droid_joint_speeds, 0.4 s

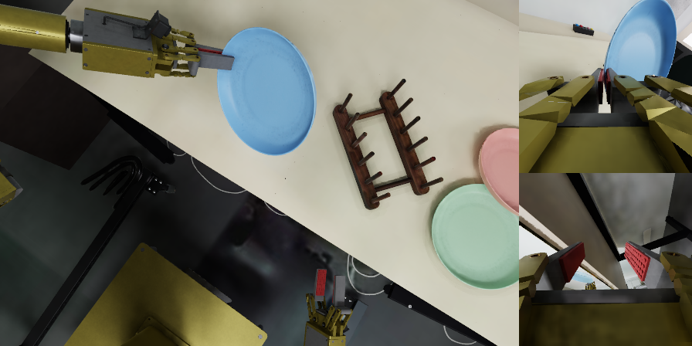R joints -116 67 -130 107 37 29 -101, 484 -237 -104, 88 47 11, -11 42 -90, 58. L joints -133 -87 113 -105 -41 77 -20, 655 137 178, 57 -71 -41, -58 -70 42, 4. Torso joints 27. Camera 444 -81 717, 17 12 -98, 57 -82 0

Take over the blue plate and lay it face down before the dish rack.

[0.21, 0.07, -0.52, -0.24, -0.05, 0.86, 1.12, 0.41, 0.04, -0.13, 0.23, 0.07, -0.17, -0.48, 0.96, 1.00, 0.000]
